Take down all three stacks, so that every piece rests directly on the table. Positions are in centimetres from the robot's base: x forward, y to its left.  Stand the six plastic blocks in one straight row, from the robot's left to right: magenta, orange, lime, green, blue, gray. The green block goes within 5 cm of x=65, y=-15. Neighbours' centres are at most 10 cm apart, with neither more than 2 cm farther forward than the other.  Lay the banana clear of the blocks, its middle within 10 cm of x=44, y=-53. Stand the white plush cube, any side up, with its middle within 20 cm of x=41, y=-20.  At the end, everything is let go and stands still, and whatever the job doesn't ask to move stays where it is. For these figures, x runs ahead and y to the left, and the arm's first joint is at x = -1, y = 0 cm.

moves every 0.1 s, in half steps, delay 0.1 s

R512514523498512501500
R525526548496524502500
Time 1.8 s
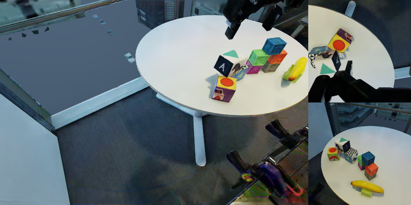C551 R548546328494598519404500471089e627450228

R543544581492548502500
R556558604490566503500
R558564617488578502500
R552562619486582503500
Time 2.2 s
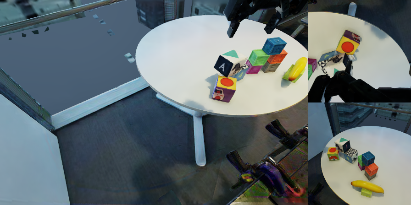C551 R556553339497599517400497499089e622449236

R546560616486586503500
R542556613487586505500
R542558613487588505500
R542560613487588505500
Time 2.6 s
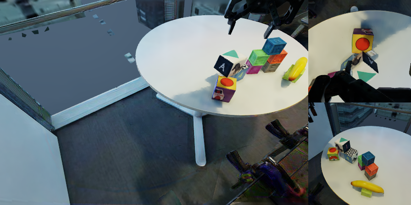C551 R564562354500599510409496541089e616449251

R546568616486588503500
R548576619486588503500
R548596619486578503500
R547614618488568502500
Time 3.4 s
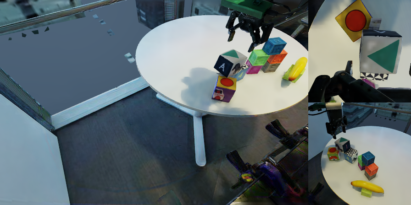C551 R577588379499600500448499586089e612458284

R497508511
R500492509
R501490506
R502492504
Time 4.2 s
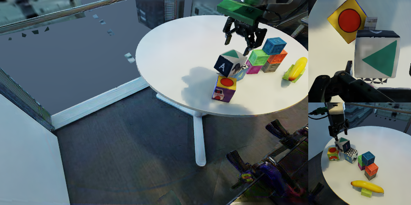C551 R576591381499600501451499587089e611460288

R504498498
hold
hold
hold
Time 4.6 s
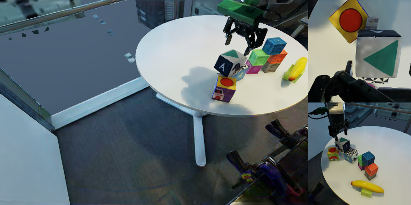C551 R576591381500600500451500587089e611460288

hold
R496512500
R493526504
R493542504500498500500
R494554506
R494562510
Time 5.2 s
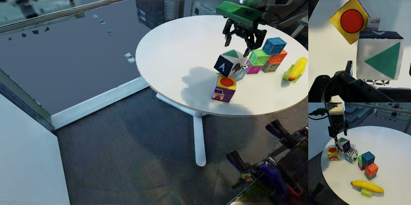C551 R576593380501600499450501587089e611461289

R495566512
R495562512
R493558513
R493542513
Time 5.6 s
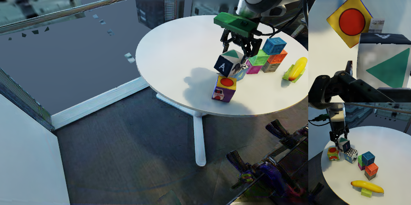C551 R576601380501600498450502587089e610464292

R493528513
R493516513504500503460
R493512513504500503460
R496508509503500501460
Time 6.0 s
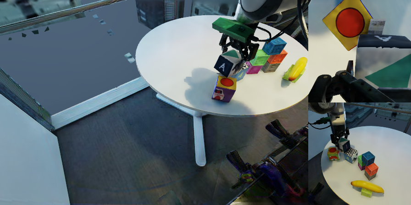C551 R576604380501600499450501587081e609465295

R498508505501500502460
R504480498501500502460
R511452494500500500460
R545430469500500500460
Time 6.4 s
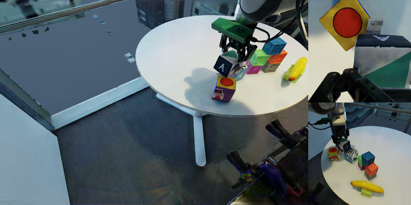C551 R575604382500600500450500587070e609465295

R581412443
R619420409
R643434385
R637488379496494502490
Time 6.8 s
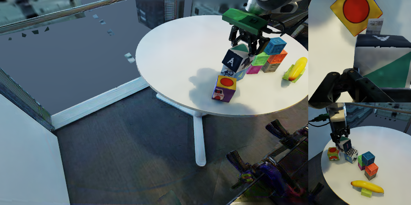C551 R585596379501600501452499587070e612461288

R621536383497494504490
R582586406498494505490
R553618429498494505490
R526618455498494505490
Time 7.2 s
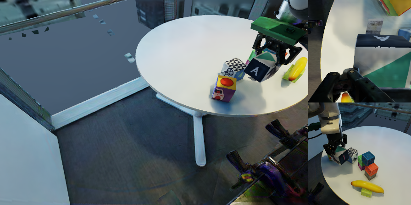C551 R603602366502600500451500587070e617457283

R511614474499494503490
R504590486
R503568494
R504536498
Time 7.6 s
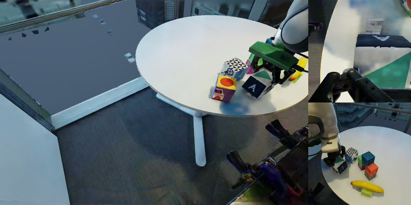C551 R605619362500600500451500587070e617462292

R502512504
R503498505
R504494503
R504494500
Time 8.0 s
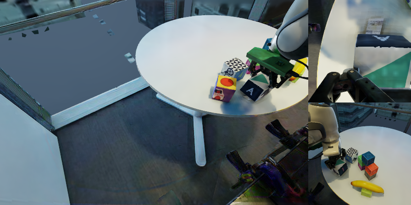C551 R605623362500600500451500587070e616465296

R504496498
R503496496
R503496496
R503496496
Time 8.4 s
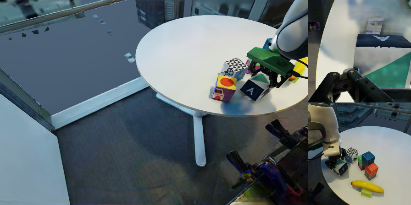C551 R605622362500600500449500586070e616465296

R501496497
R500496496
R500496496
R500496496
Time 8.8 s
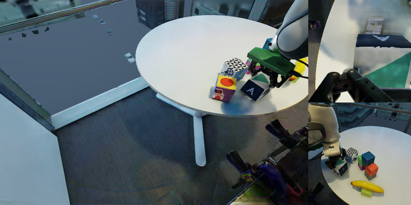C551 R605622362500600500449500586070e616465296

R500496496498502501518
R500494496498502501518
R500494496498502501518
R500494496498502501512
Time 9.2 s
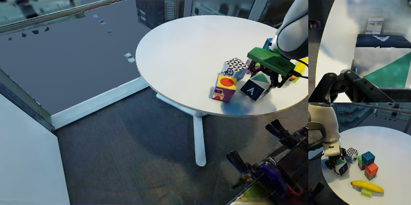C551 R605622362500600500449500586081e616465295

R500466496
R500440496
R506398508500504500500
R513368520501510502500
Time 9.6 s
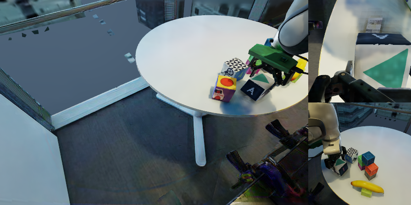C551 R606618362501600499450501586088e617462292

R534360555501522502500
R554366589501532502500
R574394621500542500500
R585422645500550500500
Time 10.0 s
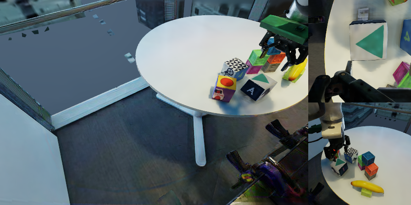C551 R612595372500600500460500592088e619456282

R585450654499552498500
R583472660497552499500
R569498642497542499500
R556518626497534499500
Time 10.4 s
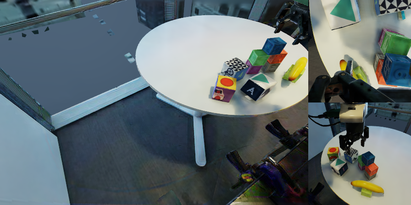C551 R623584388499600501479499598088e621458285

R534530589496522497500
R518532559496516497500
R506530537497510499500
R504524525497508499500
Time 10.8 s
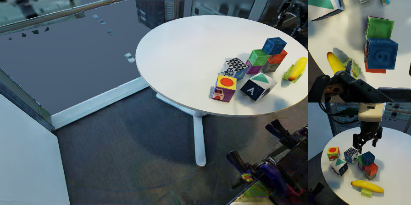C551 R628584399499600501487499599088e622462293

R503520519499508498500
R505520518499508498500
R504518516499506498500
R504516512
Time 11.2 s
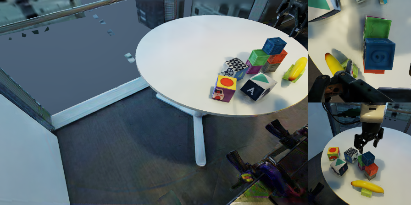C551 R628586400499600500490500599088e622464295

R504510507
R504502503
R503498501
R504494498
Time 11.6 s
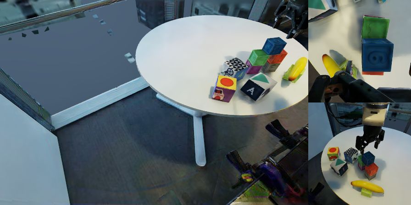C551 R629588402500600500491500600088e622465297

R503496496
R502496495
R500496496
R499496494
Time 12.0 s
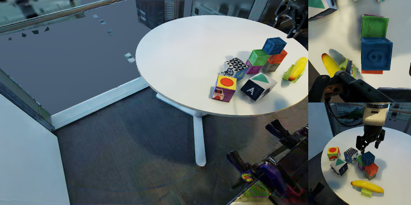C551 R629588402500600500491500600088e622465297

R497496495
R499496494
R500496496
R500498496
R499498494
R499500494
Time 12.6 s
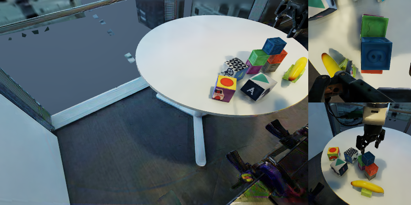C551 R629587402500600500491500600088e622465297

R499500494
R500500496
hold
hold
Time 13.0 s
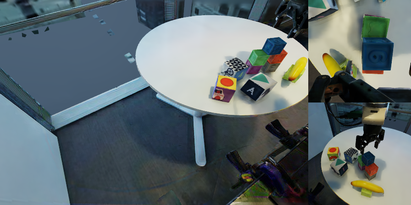C551 R629587402500600500491500600088e622465296

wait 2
R498522505
R497542511
R498564513
R498582517
R499580519
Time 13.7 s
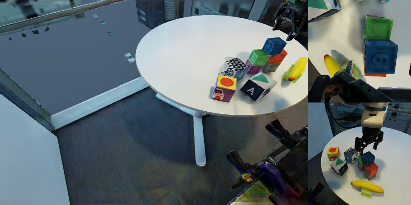C551 R628591401500600499491501600088e622466297

R500572518
R499550519503502501460
R499530519503502501460
R500518521504502503460
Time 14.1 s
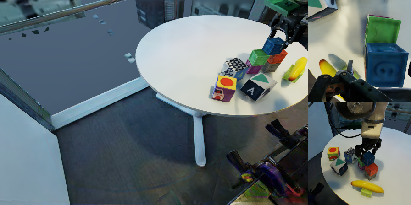C551 R629599400501600498491502600081e622469301

R498512522505500502460
R498510522505500502460
R499510519503500501460
R495484516501500502460
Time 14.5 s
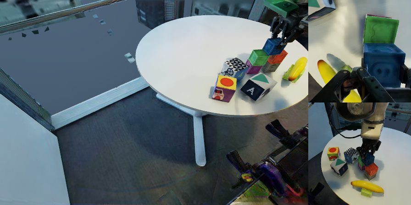C551 R629600401501600499491501600049e622469301

R492456515501500502460
R460442526501494502460
R430432531498488501490
R387454540498476501490
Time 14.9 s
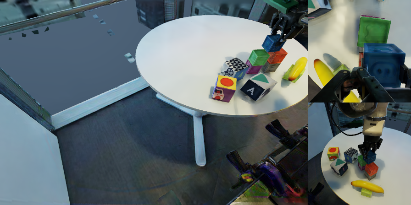C551 R625595405500600501489499599049e621470302

R358480549497468499490
R346518555497462499490
R349548561496456497490
R362582565495454496490
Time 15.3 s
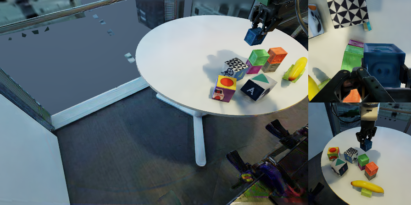C551 R601593411498600502474498597049e615474305

R375602567497454495490
R401620562497458495490
R423630555498462496490
R454624545498472496490
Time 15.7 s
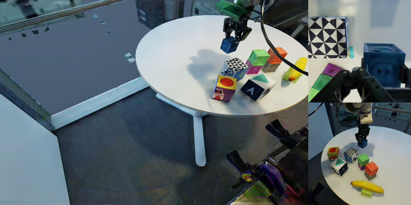C551 R585606417499600500458499591049e609485313

R475614538501482497490
R492588532503488496490
R498564526503490496490
R500534521503490496490
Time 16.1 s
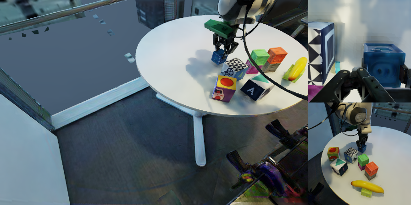C551 R580623420499600499453501588049e606498320

R500512518503490496490
R501502515503490496490
R502504512503492496490
R503504510503492496490
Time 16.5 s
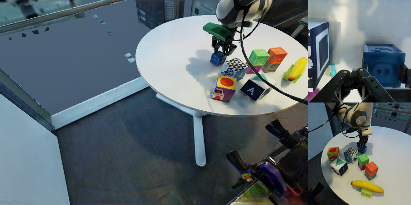C551 R580626421499600499453500588049e606501321

R503504510503492496490
R504502507501492497490
R504502507501494497490
R504502503
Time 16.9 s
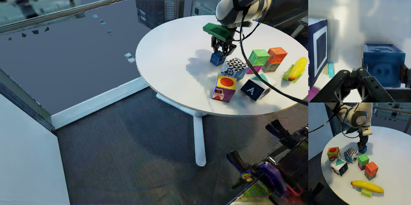C551 R580626422499600500450500587049e606501321

R503502501
hold
hold
hold
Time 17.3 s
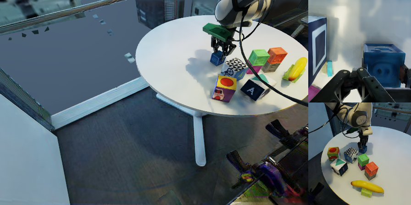C551 R580626422500600500449500586049e605502321

hold
R502500499500502500540
R502500499500502500540
R502470499500502500540
R502438499500502500533
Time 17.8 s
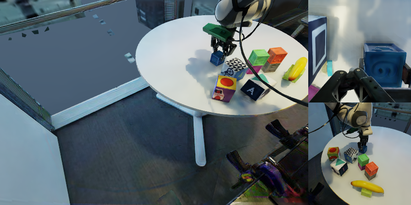C551 R580626422500600500449500586061e605501321

R526402481500512500523
R554374457498524501514
R602376423496546502505
R632390391495564503500
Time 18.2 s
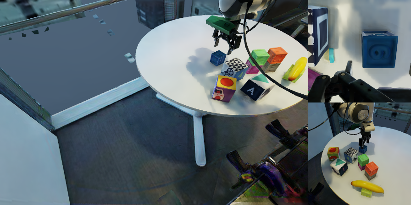C551 R587614424502600502455498589088e608494318

R651412367494574506500
R653428357496576505500
R625446370498564505500
R596458383501552506500
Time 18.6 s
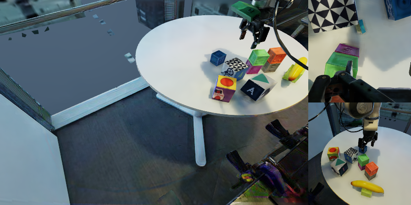C551 R609605414503600500483501599088e613481311

R548470411501534506500
R511478435501522506500
R488482456503514505500
R481486469503510505500
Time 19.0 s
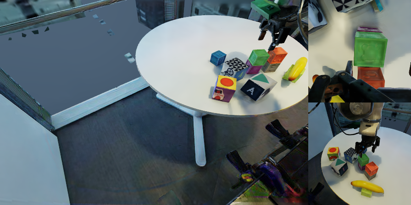C551 R621602404502600499497501600088e617473305

R481488474503510505500
R482488475503508505500
R483488477502506504500
R490490481
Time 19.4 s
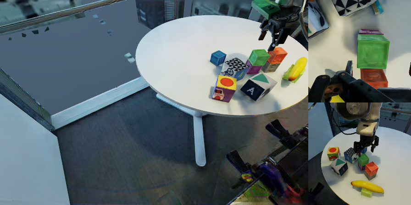C551 R619601403501600500500500600088e617471303

R495496487
R499500494
R502504499
R502504504
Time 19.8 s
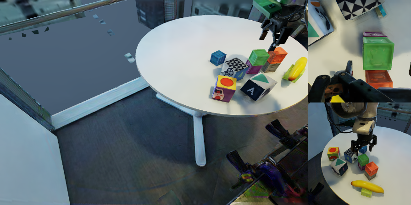C551 R618600400500600500501500600088e617469301

R501504506
R501504506
R501504506
R501504506
R501504506
R501504506
R501504506
R499524507
R498544510
R498564508
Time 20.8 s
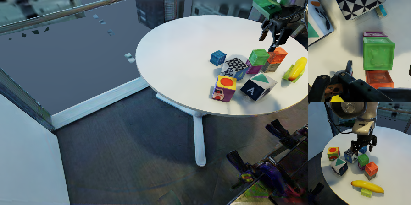C551 R618601400500600500501500600088e617470302

R498576508
R498570508
R498558508
R498534508499500503460
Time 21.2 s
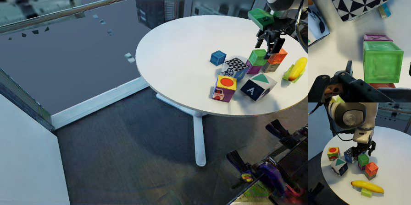C551 R618611400501600500501500600088e616474306

R499516507499500503460
R499502507501498502460
R501498506501498502460
R500498504500498500460
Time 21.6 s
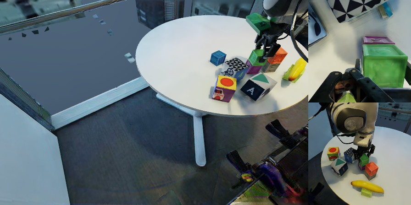C551 R618615401500600500502500600061e616476308

R499498503500498500460
R494472501498498501460
R488446502498496501460
R447424508498486501460
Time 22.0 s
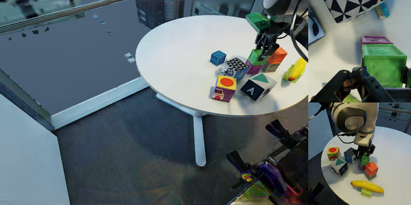C551 R617614402500600501502499600049e616476308

R408408511498476501490
R366414513497462499490
R341428517498450496490
R333456519497444495490
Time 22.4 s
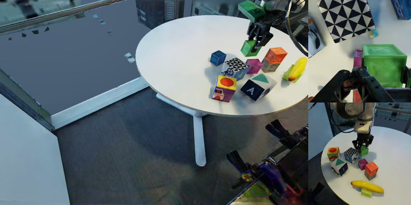C551 R603603406498600501491498600049e613474305

R333476523496442493490
R345516528496444493490
R356548536498448492490
R397596532498460492490
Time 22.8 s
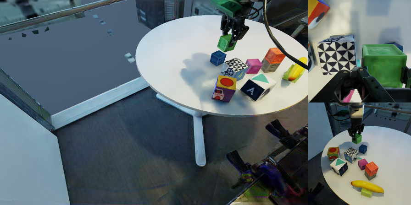C551 R575598409497600501464498593049e606477306

R434630529498470492490
R474636523499482494490
R494630523500490496490
R504600520502494495490
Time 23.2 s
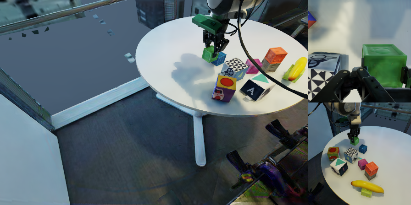C551 R563615410498600499452500588049e600489313

R505572518502494495490
R504538516503494496490
R505514513504494495490
R506502511504496495490
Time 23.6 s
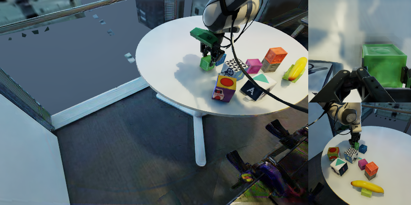C551 R563626411498600498451500587049e599497317

R506498508502496495490
R507498505502496495490
R508500502502496495490
R507502501502496495490
